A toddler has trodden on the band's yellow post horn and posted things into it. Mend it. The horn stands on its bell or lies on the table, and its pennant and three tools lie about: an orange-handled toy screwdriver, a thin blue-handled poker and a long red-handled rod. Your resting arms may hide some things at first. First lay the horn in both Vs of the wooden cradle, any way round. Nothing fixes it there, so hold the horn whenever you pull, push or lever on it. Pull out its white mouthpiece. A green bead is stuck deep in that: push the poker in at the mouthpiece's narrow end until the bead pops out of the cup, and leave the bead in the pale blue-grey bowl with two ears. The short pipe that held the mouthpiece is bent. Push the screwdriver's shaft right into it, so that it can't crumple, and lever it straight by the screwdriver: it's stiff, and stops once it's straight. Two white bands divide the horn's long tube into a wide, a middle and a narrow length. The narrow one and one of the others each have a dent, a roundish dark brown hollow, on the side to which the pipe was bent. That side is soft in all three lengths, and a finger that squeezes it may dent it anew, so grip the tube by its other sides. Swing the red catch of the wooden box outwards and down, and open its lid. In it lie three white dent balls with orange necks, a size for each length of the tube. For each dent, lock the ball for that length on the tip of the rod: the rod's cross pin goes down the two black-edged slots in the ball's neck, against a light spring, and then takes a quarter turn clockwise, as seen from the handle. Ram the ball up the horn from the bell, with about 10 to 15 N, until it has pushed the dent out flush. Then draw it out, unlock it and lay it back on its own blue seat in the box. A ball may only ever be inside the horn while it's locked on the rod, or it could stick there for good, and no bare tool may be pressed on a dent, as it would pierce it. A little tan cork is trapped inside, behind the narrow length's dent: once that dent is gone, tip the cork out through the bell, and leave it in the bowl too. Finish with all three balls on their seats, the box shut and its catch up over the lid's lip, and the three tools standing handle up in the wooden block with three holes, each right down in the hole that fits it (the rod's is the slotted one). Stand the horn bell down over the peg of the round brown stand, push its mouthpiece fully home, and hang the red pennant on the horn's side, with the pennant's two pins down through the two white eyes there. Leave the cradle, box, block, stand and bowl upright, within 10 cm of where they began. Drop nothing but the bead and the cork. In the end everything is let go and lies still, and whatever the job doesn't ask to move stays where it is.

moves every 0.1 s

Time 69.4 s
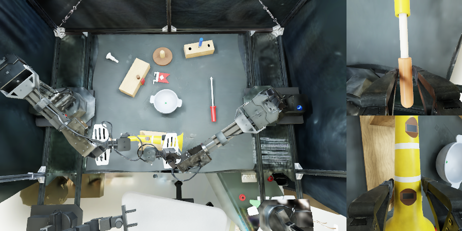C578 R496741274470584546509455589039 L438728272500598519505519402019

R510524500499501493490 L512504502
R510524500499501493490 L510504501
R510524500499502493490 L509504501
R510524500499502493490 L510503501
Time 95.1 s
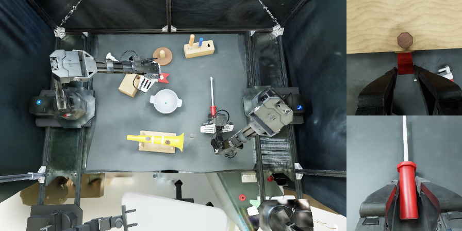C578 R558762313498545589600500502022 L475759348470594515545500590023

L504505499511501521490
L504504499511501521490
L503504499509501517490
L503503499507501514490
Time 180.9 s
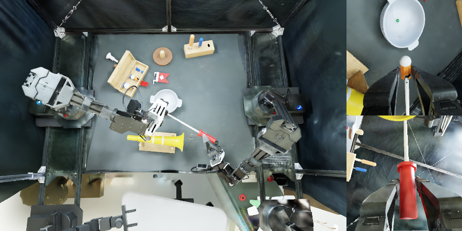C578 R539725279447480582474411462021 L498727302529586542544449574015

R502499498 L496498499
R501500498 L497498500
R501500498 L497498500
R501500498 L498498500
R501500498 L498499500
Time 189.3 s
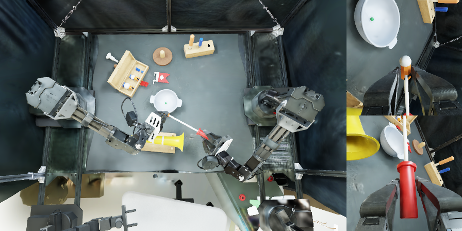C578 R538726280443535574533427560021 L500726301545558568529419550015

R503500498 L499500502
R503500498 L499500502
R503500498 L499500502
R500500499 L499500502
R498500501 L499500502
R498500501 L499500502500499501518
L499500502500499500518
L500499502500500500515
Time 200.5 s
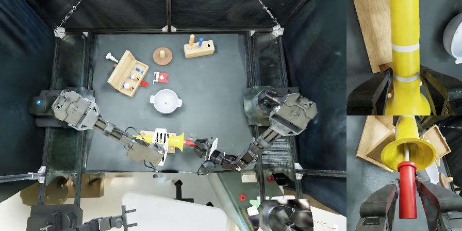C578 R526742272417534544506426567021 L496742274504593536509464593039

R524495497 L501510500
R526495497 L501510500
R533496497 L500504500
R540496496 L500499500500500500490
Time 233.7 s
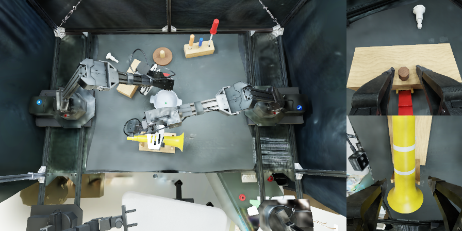C578 R495731276513598484511515598059 L461751354424552540547501588032

L521488489500500499500
L527494485497501493510
L528504483494502489510
L521507486494502490506
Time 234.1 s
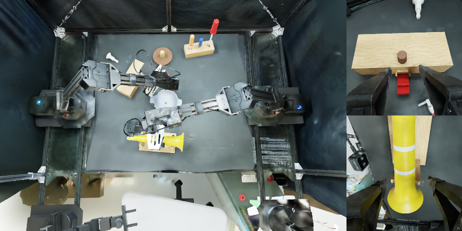C578 R495731276513598484511515598059 L468749350429559537546500589041

L518508489495501490500
L517509490495501490500
L516508491495501490500
L514506491496501492500
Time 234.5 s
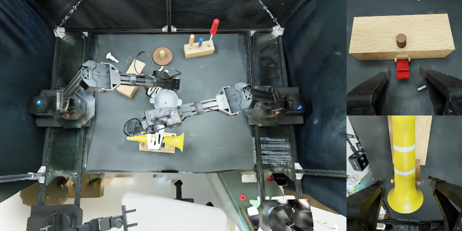C578 R495731276513598484511515598059 L473753347435568533546501589042

L512503493497501493500
L511502494498501494500
L510502494498501494500
L510501494498501493500
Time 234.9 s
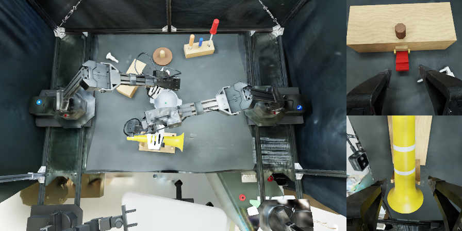C578 R495731276513598484511515598059 L476755346439572531547501588042

L510501493498501493500
L509500493498501494500
L507497495499500496500
L504496496
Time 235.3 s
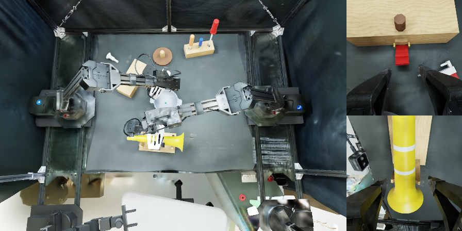C578 R495731276513598484511515598059 L477756345441575530547502588042

L504495497
L504496497
L504495497
L504495497
L503496497
L503496498
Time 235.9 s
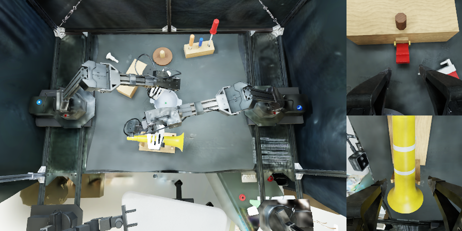C578 R495731276513598484511515598059 L478756345442576530547501588042

L502497499
L501498500
hold
hold
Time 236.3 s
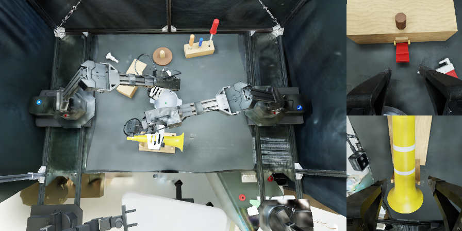C578 R495731276513598484511515598059 L478755344443577530547501588042

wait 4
R502510498 L492510502500501500500
R504519495 L485519505
R505526494 L483520506
R506523494 L484517506
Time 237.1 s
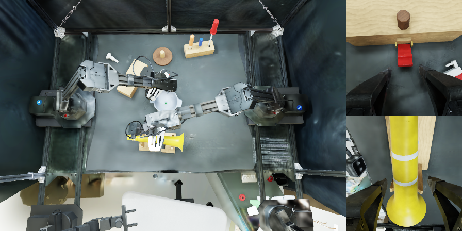C578 R496740274515598484512515598059 L475760345444577531548500587042

R503515496 L489510505
R501507497 L492505505
L494503504
L495502504
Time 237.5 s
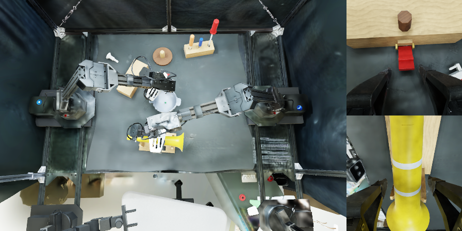C578 R496743273514598484512515598059 L474761345445577531549500587042

R501499501 L495502503
R502499501 L495502503
R501497500 L496501503500500501460
R500495500 L498501503500500500460
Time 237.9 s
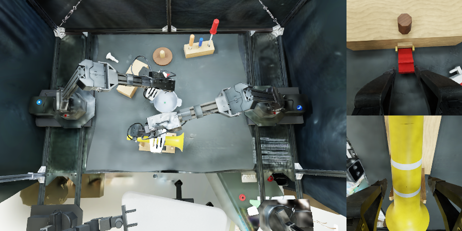C578 R496743273514598484511515598059 L473762346444577531548500588025

R500496500 L499500501500500500473
R500498500 L499501500500501501478
L499501500500501501478
L499501500500500500478
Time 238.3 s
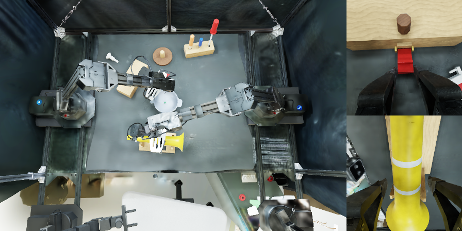C578 R496743273514598484511515598059 L473762346444577531548500588023

R501500500501501500460
R501500500501500500460
R500499499500500500460
R499499500500501500462
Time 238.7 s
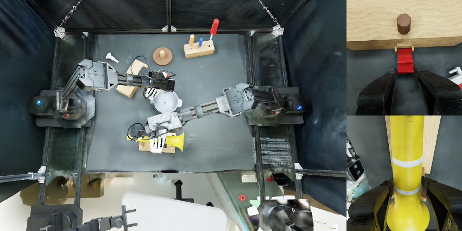C578 R496743273514598484511514598039 L473762346444577531548500588023

R499499500500501500462
R499499500500500500462
hold
hold
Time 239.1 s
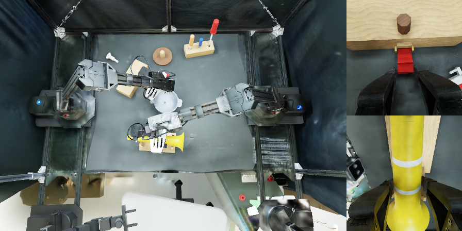C578 R497743273514598484511514598039 L473762346444577531548500588023

L500499500497500495490
L500497500494500490490
L499496501491500485490
R500502500 L498496501490500482490
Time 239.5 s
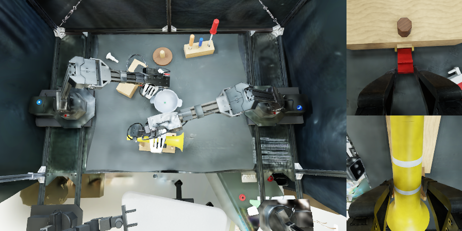C578 R496742273513598484511514598039 L473760346455585526549499587023

R500496500 L499495501489500481490
R500489500 L499496501489500481490
R500476500 L498496501489500481490
R500466501500501500490 L498496501489500481490
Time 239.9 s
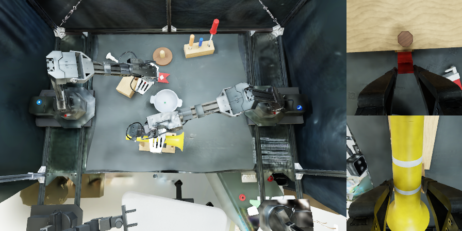C578 R496736273514598484511514598039 L472759346476596514549499587023

R500473501 L499498501493500487490
R500479511501507500490 L499499501493499487490
R501481522502513499490 L498498501491500485490
R500484534503519499490 L497498501489499482490
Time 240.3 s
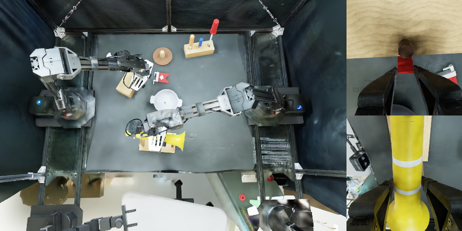C578 R497730276514598485520512597039 L471757347494600505549499587023

R500488544504522499490 L498498502489499481490
R501495548504524499490 L498498502489499481490
R502498546504523498490 L497499502489499481490
R503499544504523498490 L497499502489498481490
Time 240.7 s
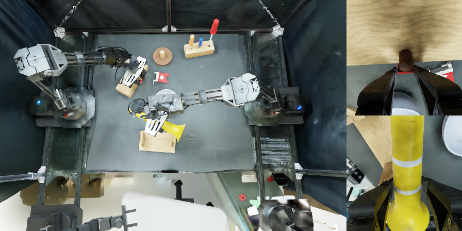C578 R497729290512598486546507588039 L469756348516598491550499587023

R504499543504523498490 L498499502489498481490
R503500544505523498490 L499500501490497484490
R503499544505523498490 L500500501492497486490
R504500545504523498490 L501502500495498492490
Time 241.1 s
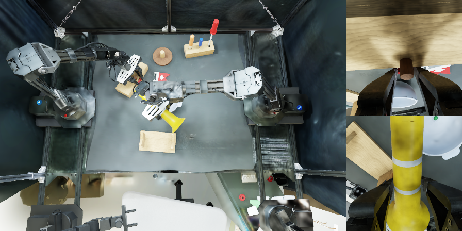C578 R497730304512598487569501572039 L468755349534592482550499587023

R504499545504523498490 L501502500497498497490
R504499546505524498490 L502503499
R504499545505524498490 L502502500
R505500544505523497490 L501503500
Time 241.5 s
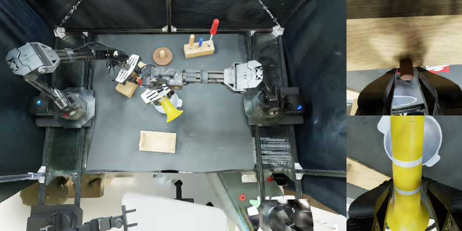C578 R497730318511599489587496550039 L468755349536591481549499587023

R504500544505523498490 L502502500
R505501545505523497490 L502502500499499500518
R504502545504524497490 L501503499499499500518
R503502545504524497490 L501502500500499500515
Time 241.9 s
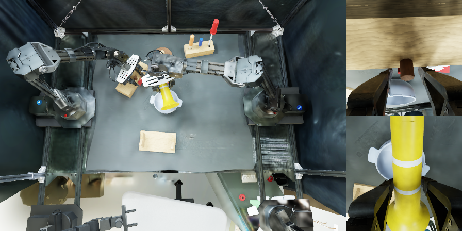C578 R498730332510599490597492523039 L468755349537591481548499588039

R503505545505523497490
R503506540504520497490 L494488502
R503506534503517497490 L489474505500501501500
R503506522502510497490 L480468513503502505500
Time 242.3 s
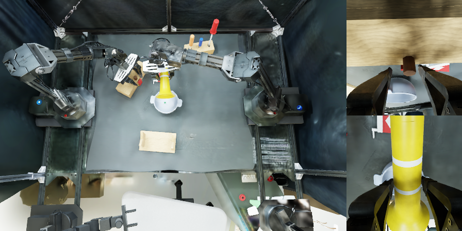C578 R498730344510599492599490501039 L465752349534592480548501588040

R503505512501505498490 L477468521507503509500
R502505505 L481475520508503508500
R501505504 L480488523508503509500
R502505504 L477498527508502510500
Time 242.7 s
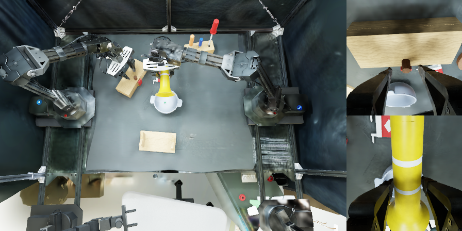C578 R498730345511599492599489499039 L456746355522596486551501586040

R502505505 L473503532509501511500
R501504504 L482502524506501507500
R501504502 L482502525506501508500
R501502502 L479502528507502509500
